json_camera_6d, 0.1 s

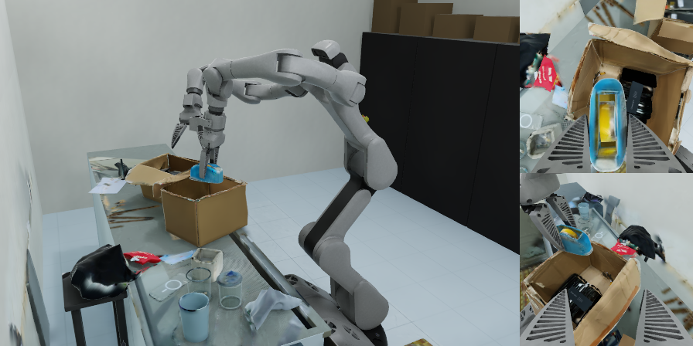R -302 -111 1942, -5 93 -37, -100 -3 7, 118. L -200 -5 1774, -16 90 40, 42 -31 86, 64. Base. Camera 885, 0 -94 -34
{"right": {"position": [-0.302, -0.111, 1.942], "rotation": [-0.051, -0.374, -0.926, -0.997, -0.030, 0.067], "gripper": 0.118}, "left": {"position": [-0.200, -0.005, 1.774], "rotation": [-0.895, -0.306, 0.325, 0.415, -0.306, 0.857], "gripper": 0.064}, "base": [0.000, 0.000, 0.000]}

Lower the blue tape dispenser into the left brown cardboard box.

{"right": {"position": [-0.302, -0.111, 1.942], "rotation": [-0.052, -0.375, -0.926, -0.997, -0.029, 0.068], "gripper": 0.119}, "left": {"position": [-0.211, -0.004, 1.812], "rotation": [-0.805, -0.361, 0.471, 0.575, -0.276, 0.770], "gripper": 0.035}, "base": [0.000, 0.000, 0.000]}
